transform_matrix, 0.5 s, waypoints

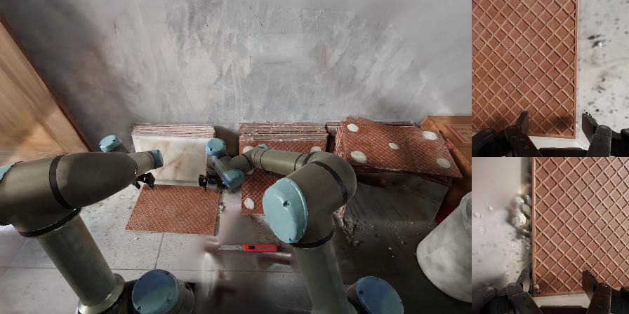R 468 212 26, 1 14 -99, 4 99 14, 70. L 481 552 26, 0 -13 -99, 4 99 -13, 70. Camera -128 58 930, 67 4 -74, 4 -100 -3
right matrix: -0.999 0.037 0.010 0.468 0.038 0.989 0.141 0.212 -0.005 0.141 -0.990 0.026; gripper: 0.070
left matrix: -0.999 0.045 0.001 0.481 0.044 0.990 -0.132 0.552 -0.007 -0.132 -0.991 0.026; gripper: 0.070

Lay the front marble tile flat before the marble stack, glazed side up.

right matrix: -0.999 0.034 0.010 0.469 0.035 0.990 0.138 0.213 -0.005 0.138 -0.990 0.012
left matrix: -0.999 0.045 -0.001 0.482 0.044 0.990 -0.136 0.549 -0.005 -0.136 -0.991 0.012
